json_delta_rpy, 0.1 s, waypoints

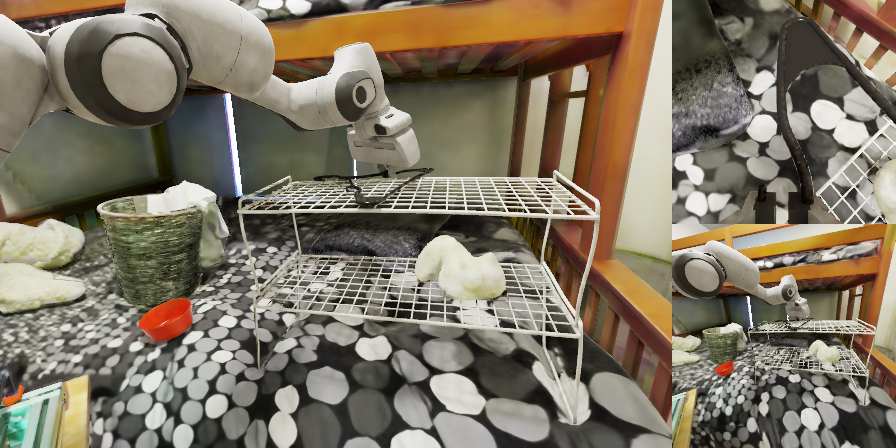R 788 191 349, 35 1 -94, 3 -100 0, 7. Camera 251 -450 491, 50 82 -30, 85 -53 -4

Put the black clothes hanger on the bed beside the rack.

{"arm": {"position": {"x": -7.7, "y": 7.0, "z": 45.5}, "rotation": {"roll": -0.2, "pitch": 0.3, "yaw": -0.2}, "grip": 0.00}}
